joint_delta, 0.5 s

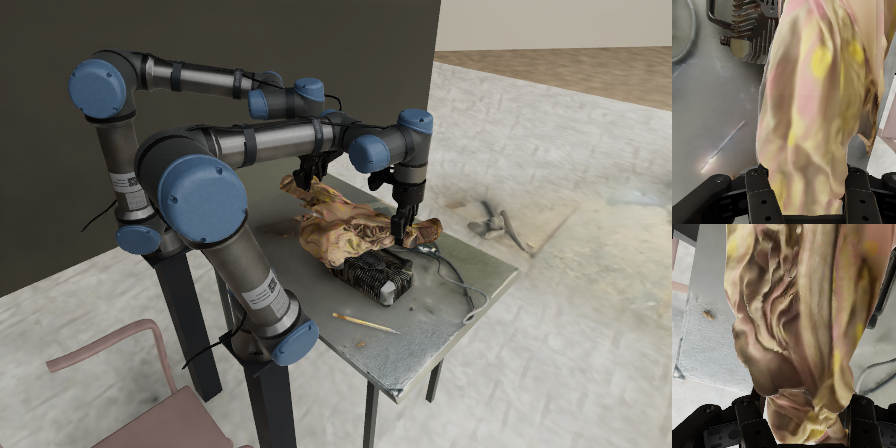R joints -96 -73 -115 -82 90 -115, 347 -452 261, 0 0 -100, 95 30 0, 53. L joints -127 -93 -97 -80 90 42, 326 -128 262, 0 0 -100, -98 -18 0, 44. Camera -365 -943 904, 57 59 -58, 72 -70 0

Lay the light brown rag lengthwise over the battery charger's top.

R495490458551499496460 L496489464547500496460
